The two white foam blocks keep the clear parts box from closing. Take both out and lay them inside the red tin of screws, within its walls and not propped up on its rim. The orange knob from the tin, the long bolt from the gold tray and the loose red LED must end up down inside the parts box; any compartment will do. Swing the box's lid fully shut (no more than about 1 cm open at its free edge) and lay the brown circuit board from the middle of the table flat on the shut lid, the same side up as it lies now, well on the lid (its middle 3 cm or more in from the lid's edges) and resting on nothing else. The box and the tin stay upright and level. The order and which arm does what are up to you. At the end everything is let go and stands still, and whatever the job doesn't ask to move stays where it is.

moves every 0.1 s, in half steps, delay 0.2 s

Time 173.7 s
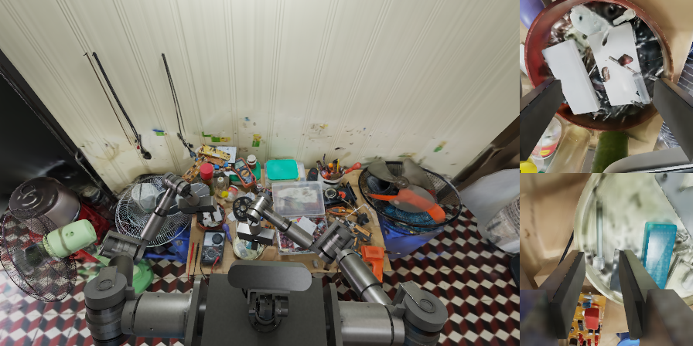C556 R506815361509600501403509524019e570761336 L442809396513598513401513495056e384771335

R499526497
R501526498
R501524498
R504520497
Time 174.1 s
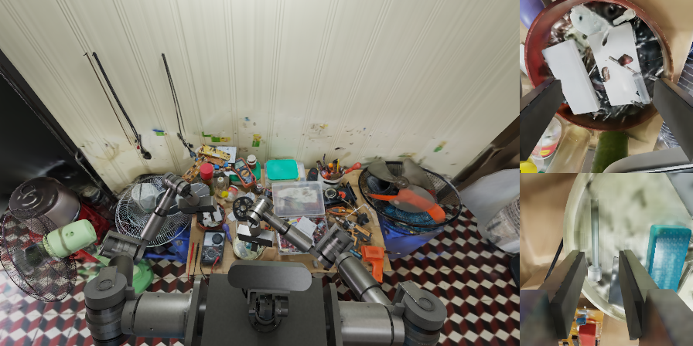C556 R505819361508600500403508524019e570764333 L442809396513598513401513495056e384771335

R505516498
R503512499e494508488
R503512499e493508488
R500508496498502499495
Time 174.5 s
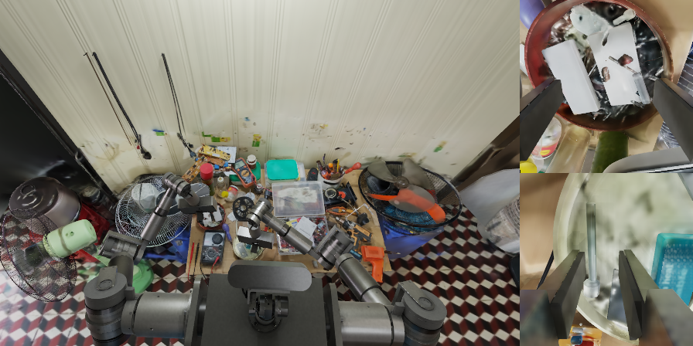C556 R506823361509600501403508524019e570765332 L442809396513598513401513495056e384771335

R501502498498500499495
R500500500500500500492
R500500500500500500493
R500500500500500500495
